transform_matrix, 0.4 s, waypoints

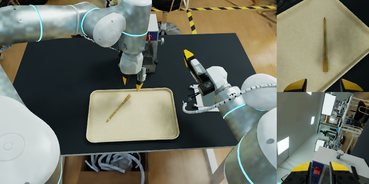R 763 -195 217, 92 35 16, 23 -19 -95, 32. L 734 25 67, -18 12 -98, 59 80 -1, 56. Camera 76 26 857, 62 -3 -79, -4 -100 1
right matrix: 0.304 0.234 0.923 0.763 -0.916 -0.193 0.351 -0.195 0.260 -0.953 0.156 0.217; gripper: 0.032
left matrix: -0.784 0.594 -0.180 0.734 0.582 0.805 0.116 0.025 0.214 -0.014 -0.977 0.067; gripper: 0.056

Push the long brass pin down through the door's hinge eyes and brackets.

left matrix: -0.785 0.593 -0.178 0.717 0.582 0.805 0.113 0.043 0.210 -0.015 -0.977 0.014; gripper: 0.028
